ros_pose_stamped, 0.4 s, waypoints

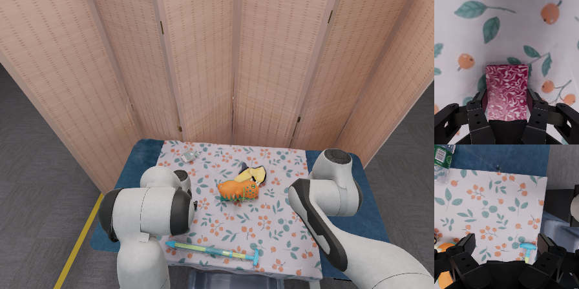R 331 -254 301, -2 0 -100, -100 3 2, 85. L 452 258 18, -1 6 -100, -6 100 7, 52. Camera -67 51 1134, 66 4 -75, 3 -100 -2
right_pose: {position: {x: 0.3307, y: -0.2545, z: 0.3010}, orientation: {x: 0.698, y: -0.716, z: -0.006, w: 0.005}}
right_gripper: {position: 0.0849}
left_pose: {position: {x: 0.4522, y: 0.2583, z: 0.0183}, orientation: {x: 0.032, y: -0.999, z: -0.032, w: 0.002}}
left_gripper: {position: 0.0524}

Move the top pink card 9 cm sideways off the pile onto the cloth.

left_pose: {position: {x: 0.4516, y: 0.2637, z: 0.0275}, orientation: {x: 0.032, y: -0.999, z: -0.034, w: 0.002}}
left_gripper: {position: 0.0459}
